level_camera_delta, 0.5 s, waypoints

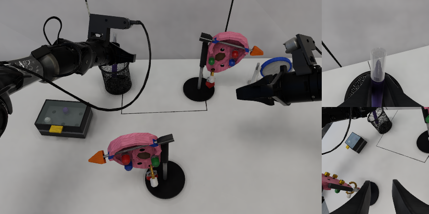R 165 412 363, -77 54 35, 63 54 55, 28. L -134 491 590, 21 59 78, 96 2 -27, 14. Camera 623, -1 78 62, 100 1 0

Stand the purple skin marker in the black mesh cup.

R500500500500500500501 L500520504502500499486
